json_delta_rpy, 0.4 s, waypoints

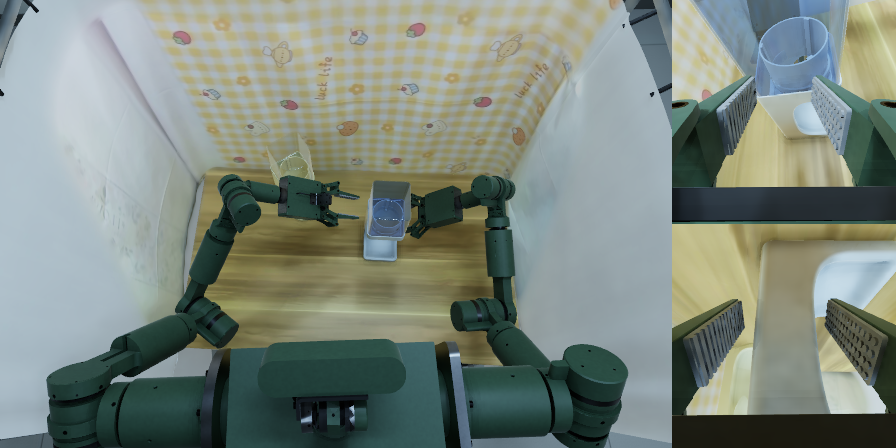R 494 -200 73, 6 67 -74, -100 8 -1, 63. L 468 -59 255, 10 -78 -62, -97 6 -24, 44. Camera 30 -4 1302, 35 -1 -94, -3 -100 0

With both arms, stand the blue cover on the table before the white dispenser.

{"right": {"position": {"x": -7.9, "y": -40.0, "z": 40.6}, "rotation": {"roll": -0.4, "pitch": -7.4, "yaw": 0.1}, "grip": 0.76}, "left": {"position": {"x": 0.0, "y": 0.1, "z": -0.1}, "grip": 0.53}}
